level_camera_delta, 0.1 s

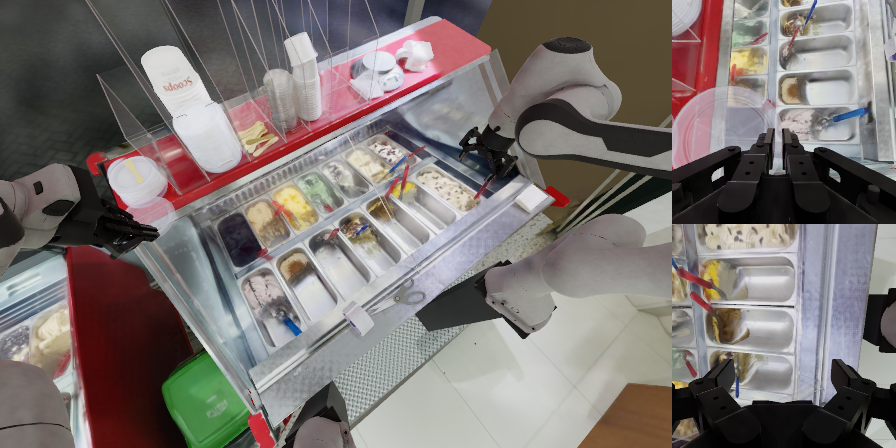R 401 580 468, 0 100 -1, 58 -1 -81, 85. L -393 477 216, 29 92 27, 57 6 -82, 7. Camera 888, 0 90 45, 100 0 0

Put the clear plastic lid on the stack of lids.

L462477545499493499493
